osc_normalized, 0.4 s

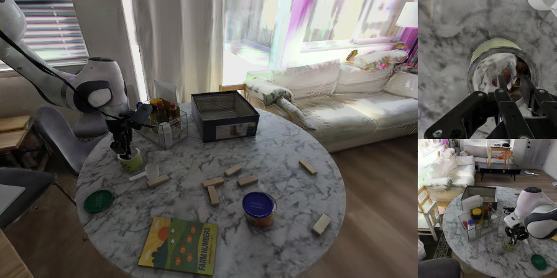R 534 80 69, -1 -1 -100, -85 -52 1, 20. Camera 216 -513 565, 67 46 -58, 57 -82 1

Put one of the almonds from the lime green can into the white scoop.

[-0.005, -0.005, -0.056, -0.003, -0.005, 0.000, 0.53]
